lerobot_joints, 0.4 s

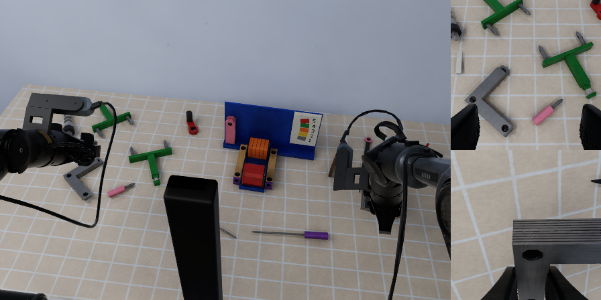R joints 12 98 -50 -28 36 -51, 329 -290 72, 28 -26 -92, 95 -5 30, 20. L joints 4 58 -36 -7 27 6, 288 297 203, 71 1 -70, 2 -100 0, 63. Camera -191 -49 766, 67 10 -74, 15 -99 0
{"right_j1.pos": 12.2, "right_j2.pos": 97.7, "right_j3.pos": -49.8, "right_j4.pos": -28.2, "right_j5.pos": 36.4, "right_j6.pos": -50.5, "right_grip.pos": 20, "left_j1.pos": 4.3, "left_j2.pos": 57.8, "left_j3.pos": -36.0, "left_j4.pos": -6.6, "left_j5.pos": 27.3, "left_j6.pos": 5.6, "left_grip.pos": 63}

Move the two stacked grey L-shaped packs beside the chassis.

{"right_j1.pos": 9.7, "right_j2.pos": 100.0, "right_j3.pos": -57.4, "right_j4.pos": -11.0, "right_j5.pos": 42.1, "right_j6.pos": -20.2, "right_grip.pos": 8, "left_j1.pos": 4.3, "left_j2.pos": 57.8, "left_j3.pos": -36.0, "left_j4.pos": -6.6, "left_j5.pos": 27.3, "left_j6.pos": 5.6, "left_grip.pos": 64}
